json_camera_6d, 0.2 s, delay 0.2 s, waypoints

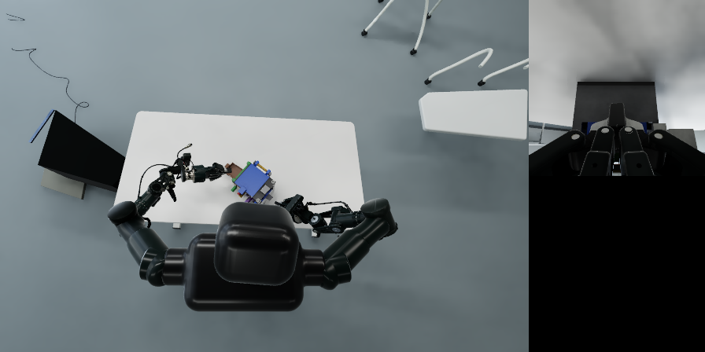R 61 131 1238, -55 -21 81, -63 74 -25, 3. L -160 -24 1195, 89 -11 44, 34 -47 -81, 0. Camera 1283, 1 -31 -95
{"right": {"position": [0.061, 0.131, 1.238], "rotation": [0.541, 0.645, 0.539, -0.632, 0.735, -0.246], "gripper": 0.003}, "left": {"position": [-0.160, -0.024, 1.195], "rotation": [-0.294, -0.876, 0.382, 0.344, -0.470, -0.813], "gripper": 0.000}}

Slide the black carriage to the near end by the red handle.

{"right": {"position": [0.060, 0.131, 1.238], "rotation": [0.549, 0.640, 0.537, -0.624, 0.742, -0.246], "gripper": 0.003}, "left": {"position": [-0.160, -0.022, 1.217], "rotation": [-0.299, -0.874, 0.384, 0.344, -0.474, -0.811], "gripper": 0.000}}
